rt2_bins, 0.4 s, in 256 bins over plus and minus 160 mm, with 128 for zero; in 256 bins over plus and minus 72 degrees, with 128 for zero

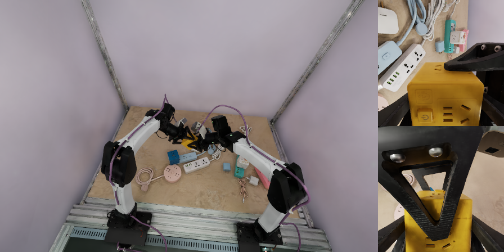R 351 44 219, 17 82 -54, 97 -23 -5, 60. L 354 62 217, -4 -79 -61, -9 -60 79, 60. Camera -90 42 871, 64 3 -77, 9 -100 3

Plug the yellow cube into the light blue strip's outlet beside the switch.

0 128 128 128 128 128 128 19 128 128 128 128 128 128 200
